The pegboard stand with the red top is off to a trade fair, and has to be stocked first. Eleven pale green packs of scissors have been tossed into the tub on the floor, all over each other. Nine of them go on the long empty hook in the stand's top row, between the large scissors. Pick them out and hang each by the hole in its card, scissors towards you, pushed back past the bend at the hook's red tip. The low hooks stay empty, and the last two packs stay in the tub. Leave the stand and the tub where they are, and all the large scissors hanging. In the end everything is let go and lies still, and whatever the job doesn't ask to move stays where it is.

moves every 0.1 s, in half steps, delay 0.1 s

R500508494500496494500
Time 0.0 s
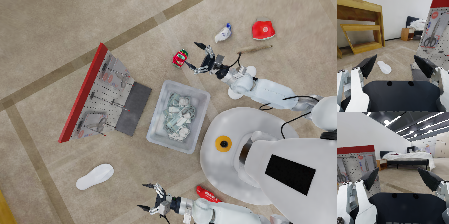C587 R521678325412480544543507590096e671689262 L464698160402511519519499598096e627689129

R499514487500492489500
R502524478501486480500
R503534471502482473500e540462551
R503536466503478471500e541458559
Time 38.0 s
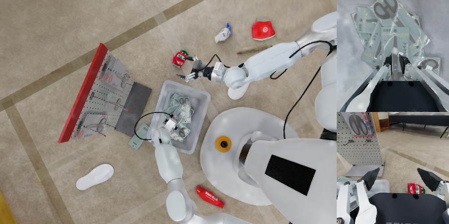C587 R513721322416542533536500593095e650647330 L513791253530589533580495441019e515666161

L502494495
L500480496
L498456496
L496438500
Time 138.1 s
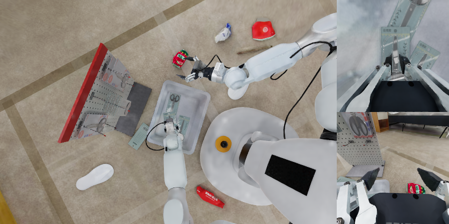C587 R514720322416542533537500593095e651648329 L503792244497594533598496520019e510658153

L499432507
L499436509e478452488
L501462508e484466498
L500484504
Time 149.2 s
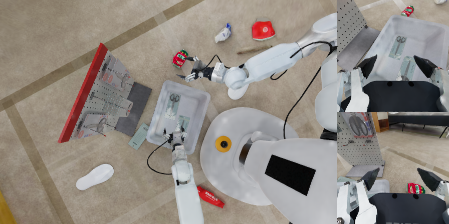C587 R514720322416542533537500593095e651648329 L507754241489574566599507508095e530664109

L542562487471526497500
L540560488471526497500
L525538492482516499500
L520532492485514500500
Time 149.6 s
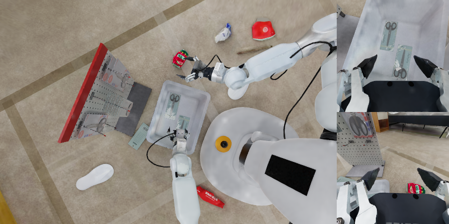C587 R514720322416542533537500593095e651648329 L514765239500585553599505491095e525664117

L525538488482516499500e468488539
L526536494484516498500e466488544
L516526491487510499500
L513524490489508500500
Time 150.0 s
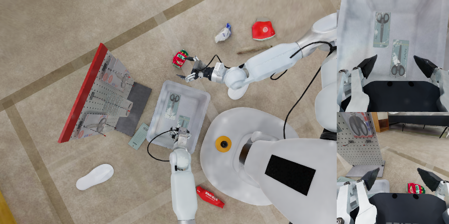C587 R514720322416542533537500593095e651648329 L518772237506590542598503481095e520663124

L513520495491508499500
L513518495491508499500e479488528
L510516498493508499500e477484529
L509514496494508500500
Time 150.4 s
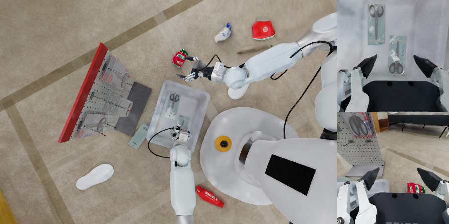C587 R514720322416542533537500593095e651648329 L520774237508592538597501476095e518662127

L510516494494506500500
L511516495493506499500
L507512497496504500500e480484525
L502506499e483484518
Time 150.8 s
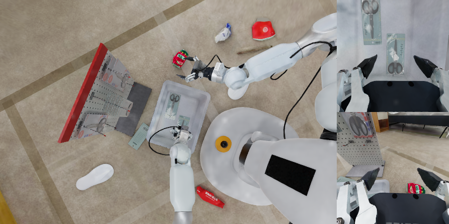C587 R514720322416542533537500593095e651648329 L522777236510594534596500473095e515661131

L503504497
L506502500
L504500500
L504500500
L504500500
hold
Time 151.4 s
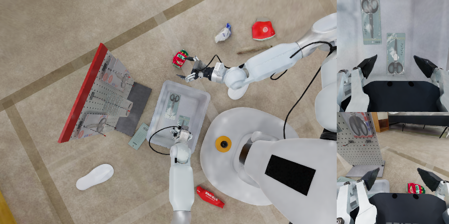C587 R514720322416542533537500593095e651648329 L522777236510594534596500473095e514659132

hold
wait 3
L502522506499500498460
L506544508499500498460
L507566508499500498460
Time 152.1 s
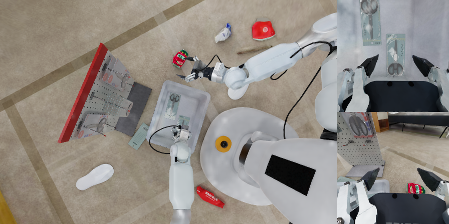C587 R514720322416542533537500593095e651648329 L523780238510593534596500472070e515661135

L508576503499498498465
L502556499498498501478
L500544494498498501487e499508524
L497540499e498506527
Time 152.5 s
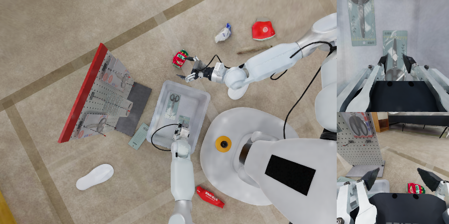C587 R514720322416542533537500593095e651648329 L524792239510593534596499473036e517666140

L496532495
L494520496
L500512496
L501512497
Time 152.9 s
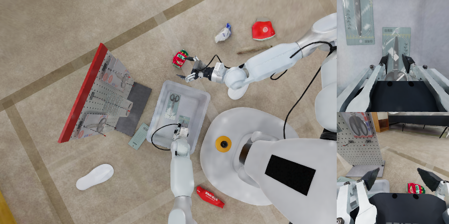C587 R514720322416542533537500593095e651648329 L523796239510594534596500473035e516667143

L503508497499500498472
L504508494499500498472
L505508491497500499480
L501506493498500501490
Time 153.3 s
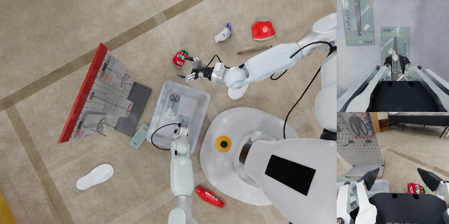C587 R514720322416542533537500593095e651648329 L523796239510593534596499473018e517667143

L501506493498500501490
L501506493500500500490
L501494493
L501480493
L500456496e480468489
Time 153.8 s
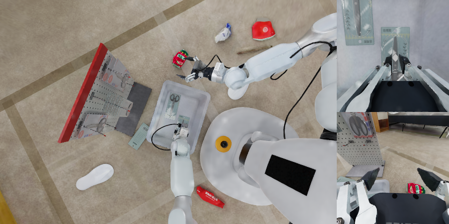C587 R514720322416542533537500593095e651648329 L524795238510594534596499472019e516666142

L497438503e475458486
L497436503
L503440503
L502464504
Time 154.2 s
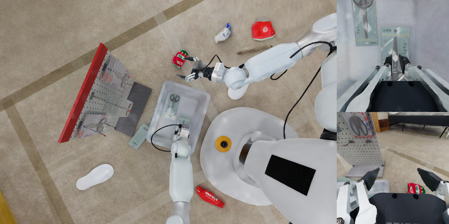C587 R514720322416542533537500593095e651648329 L524784237510594533596499472019e513660139

L499482507
L497494503
L497496503
L497496503
L497496503
L496496502
L496498502
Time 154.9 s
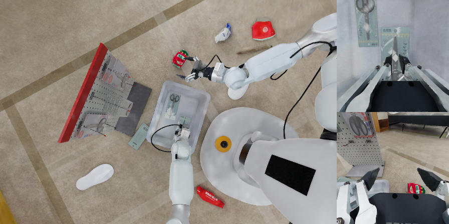C587 R514720322416542533537500593095e651648329 L524782238510593534596499472019e512659137

hold
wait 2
L494472502508494499490
L490442506516488498490
L483422507523482497490
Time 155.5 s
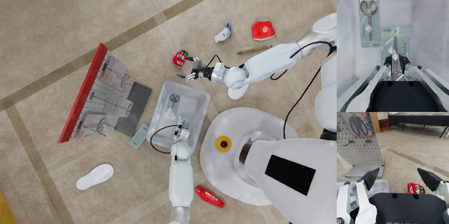C587 R514720322416542533537500593095e651648329 L521775238509591542598500479019e513657131

L482414514528478499490
L479422511530476500490
L485432511529476501490
L480438508528476504490
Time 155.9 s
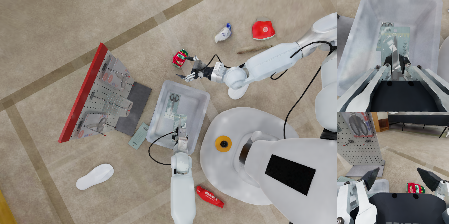C587 R514720322416542533537500593095e651648329 L515759241498580560600505497019e518654117

L479438513529476503490
L478442509529476503490
L478442509528476504490
L477442507528476504490
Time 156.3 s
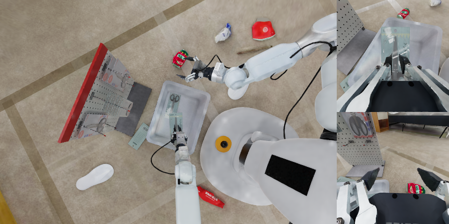C587 R514720322416542533537500593095e651648329 L509748243485567572599507514019e523654109

L476438510528476506490
L475440508526474506490
L479440511526476506490
L479440511527476508490
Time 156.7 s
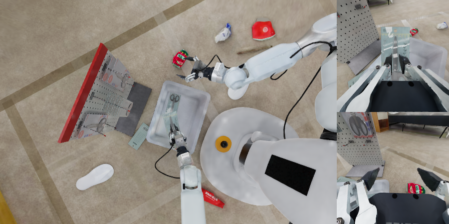C587 R514720322416542533537500593095e651648329 L502733245465548581593508535019e528655104

L475440508525476509490
L476440510526476511490
L476438514527476513490e526538505
L479442513524478512490e525544509
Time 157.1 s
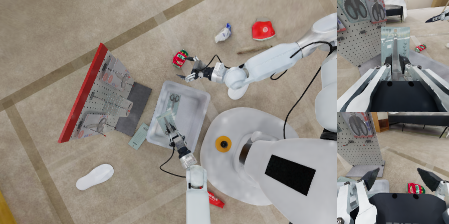C587 R514720322416542533537500593095e651648329 L496721246449531580586508551019e531660105

L475440512525476514490
L472436511524476516490
L475442512522476517490
L471444510520474518490
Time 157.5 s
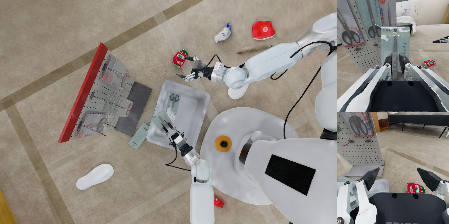C587 R514720322416542533537500593095e651648329 L489706248431508572572508569019e534669110

L474446511520476518490
L474444511519476520490
L471446510517474521490e523554551
L472446511519476520490e525554557
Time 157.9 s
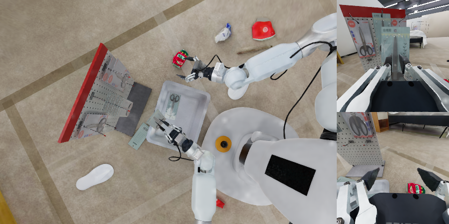C587 R514720322416542533537500593095e651648329 L483693250420487558558507581019e537678120

L469448508518474518490
L464446508519474520490
L466444512519476520490
L460462512512482514490e525536555
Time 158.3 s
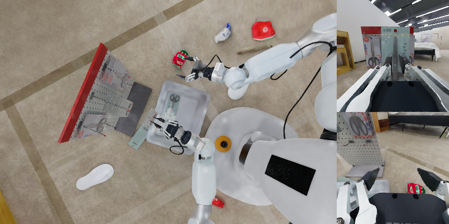C587 R514720322416542533537500593095e651648329 L478683251414470542544503590019e540686131

L459474515506490508490e526528537
L464490506503492503490
L473492507503494503490
L480490508
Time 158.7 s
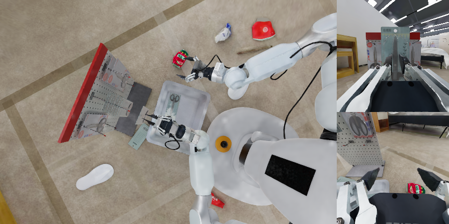C587 R514720322416542533537500593095e651648329 L470679253414465536538501592019e543690138

L485492506e513510510
L489496505e516512507
L491502504
L487500505
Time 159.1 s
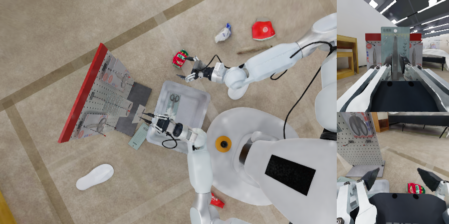C587 R514720322416542533537500593095e651648329 L468678254414465536538501592019e543691140

L488498507
L487496505
L493498503
L497500503
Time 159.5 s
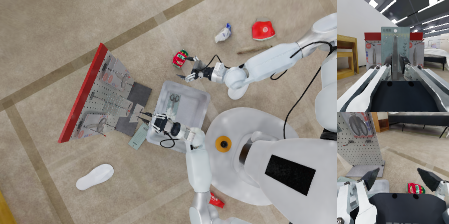C587 R514720322416542533537500593095e651648329 L466677255414465536538501593019e543690141

hold
hold
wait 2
L494500502
L489502505
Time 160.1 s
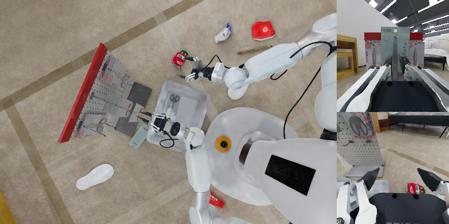C587 R514720322416542533537500593095e651648329 L465677256414465536538501592019e542690141

L486504503
L486504503
L486506503
L487506505
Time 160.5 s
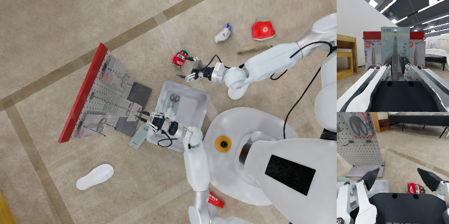C587 R514720322416542533537500593095e651648329 L463678256414465536538501592019e542690142

L491504504
L491504504
L489504505
L487506505
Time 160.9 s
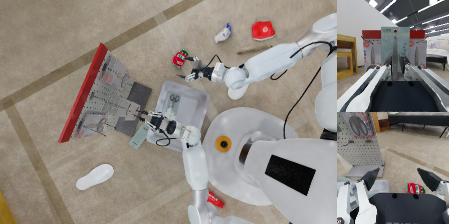C587 R514720322416542533537500593095e651648329 L461679257414465536538501592019e541690144

L486504503
L492504501
hold
hold
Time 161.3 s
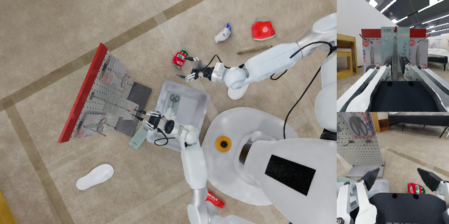C587 R514720322416542533537500593095e651648329 L459680258414465536538501592019e540690145

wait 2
L492502506
L480506510
L472504511
L471502508
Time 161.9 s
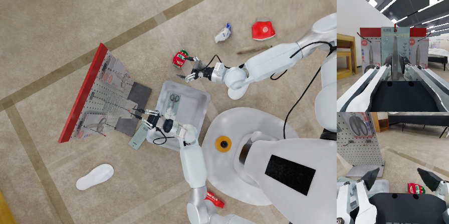C587 R514720322416542533537500593095e651648329 L456681259414465536538501592019e540690146

L483500505500498500514
L494500500500498500514
L500500500500500500512
L499500498500500500505
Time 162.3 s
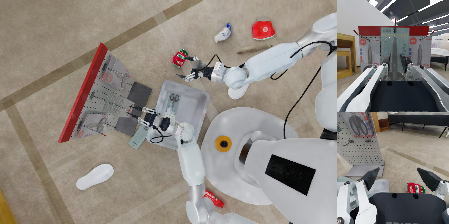C587 R514720322416542533537500593095e651648329 L454680260413465536538500593030e539689148

hold
hold
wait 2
L517504493500500500540
L535508486500500500540
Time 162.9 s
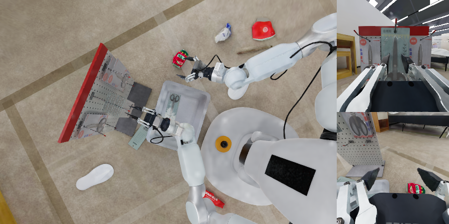C587 R514720322416542533537500593095e651648329 L455680259413464535538500593039e540690146

L550526473498502494540
L555538465496502491538
L548536465496500491526
L531542464495502487515
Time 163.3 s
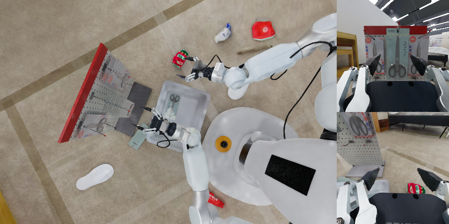C587 R514720322416542533537500593095e651648329 L464687252412470536538500593092e543690138

L512550456492502481505
L503558449492502480500
L505532470495502487500
L499534470495500487500e517498467
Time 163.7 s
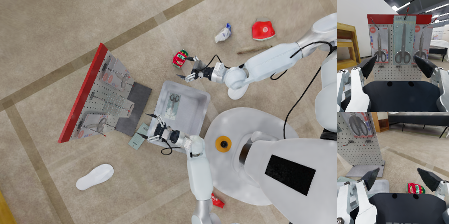C587 R514720322416542533537500593095e651648329 L464695244409481538539501592095e546689130

L491546463492502481500e518494460
L486560450491500478500
L491534467495500487500
L495534472495502487500
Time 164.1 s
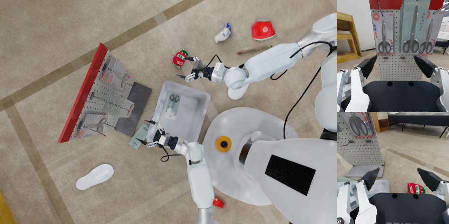C587 R514720322416542533537500593095e651648329 L462705237408495539539500592095e548687121

L491550463492502480500
L485558452489500479500
L493534473495500487500
L491536473494500485500
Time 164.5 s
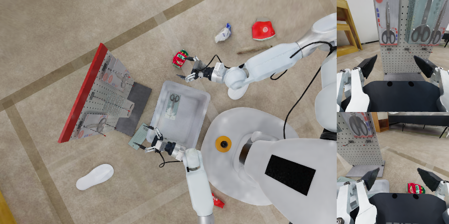C587 R514720322416542533537500593095e651648329 L459714230409509540540500592095e547683115

L488552466492502480500
L482558456490502480500
L490538471493502488500e511494480
L489540472492500486500e511496485
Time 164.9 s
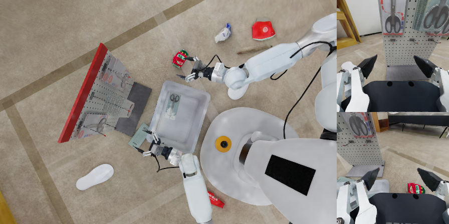C587 R514720322416542533537500593095e651648329 L456723224411523540541500591095e547680111

L486556467492500480500
L479562459491500478500
L484540472493500488500
L481538475493500488500
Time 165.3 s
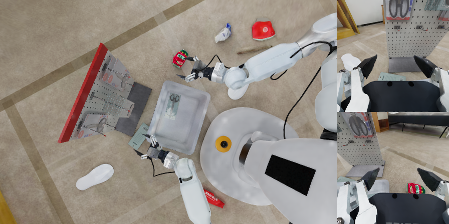C587 R514720322416542533537500593095e651648329 L454734218415536539542500591095e547679109

L481556475492502481500
L470562463490500480500
L479540474493500488500
L478540479493500488500
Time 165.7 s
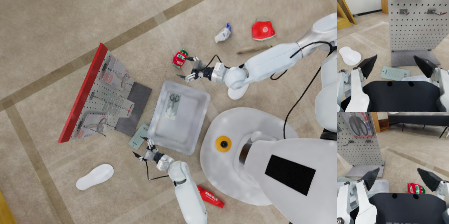C587 R514720322416542533537500593095e651648329 L450743213420546538542499591095e546678109

L477558481491502482500
L466566475490500480500e491510519
L476542484493500488500e498510516
L476544488493500488500
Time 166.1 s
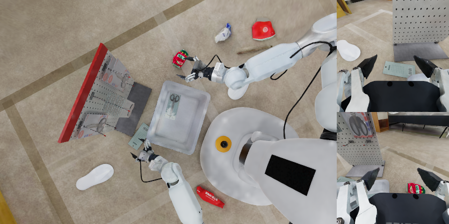C587 R514720322416542533537500593095e651648329 L445753210426558535543500590095e543678111

L474558494492502481500
L466568490490500480500
L477546490493500488500
L480548493493500488500
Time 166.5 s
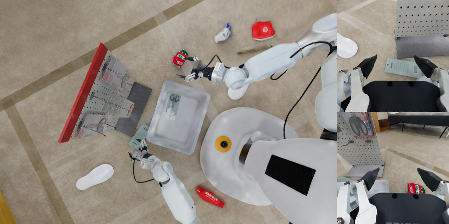C587 R514720322416542533537500593095e651648329 L440764209434567533544499590095e539679117

L475560493491502484500
L472560494491502484500
L476550488493500488500
L484542492494500490500
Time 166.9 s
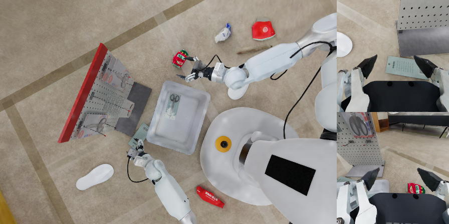C587 R514720322416542533537500593095e651648329 L435774208441575530545499589095e535679124

L489536494494500490500
L490530497494500492500
L490524497498500494500
L495522498498500494500
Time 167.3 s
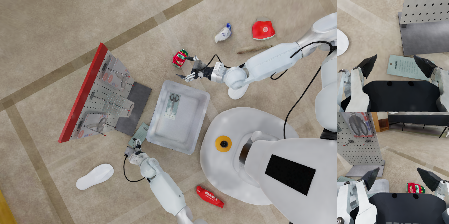C587 R514720322416542533537500593095e651648329 L432780207446579528545499589095e532679130

L494518496
L496516500497502497500
L496518500496502495500
L495518498
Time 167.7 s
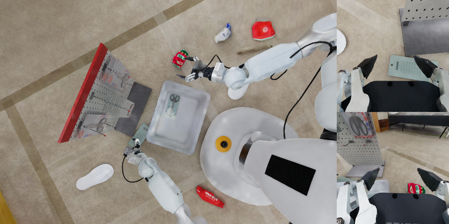C587 R514720322416542533537500593095e651648329 L431782207448581527546499589095e531679132

L497510499
L501506497
L503504501
L503504501
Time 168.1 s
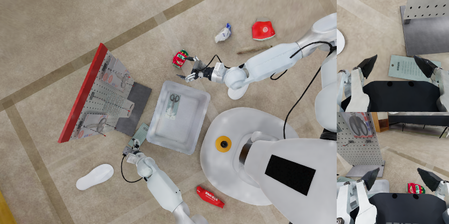C587 R514720322416542533537500593095e651648329 L431783207448581527546500589095e530679134

L503502501
hold
hold
L495506509499500498460
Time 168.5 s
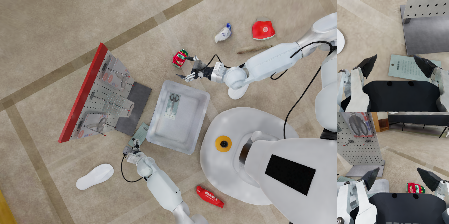C587 R514720322416542533537500593095e651648329 L431784207449582527546500589092e529679136

L489512515499500498460
L480522521500500500460
L477532518500498500460
L479538511500498500460
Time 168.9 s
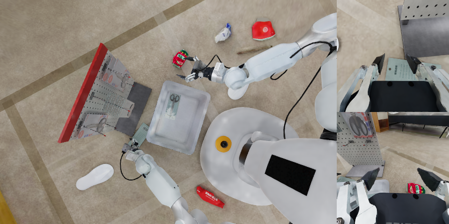C587 R514720322416542533537500593095e651648329 L427788213449581528546499589040e528680143

L483536505498498501462
L491534493497498499476
L495530493497500499489
L496522491
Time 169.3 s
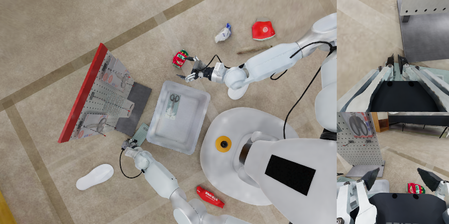C587 R514720322416542533537500593095e651648329 L426794213449582527546499589009e527680152

L499518492
L498512494
L498510496
L508506488499502498500
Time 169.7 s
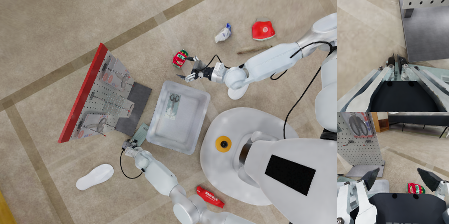C587 R514720322416542533537500593095e651648329 L426796213449582527546500589008e527680154

L522504480498506494500
L530504473495510493500
L533502476495512493500
L535500481498512494500
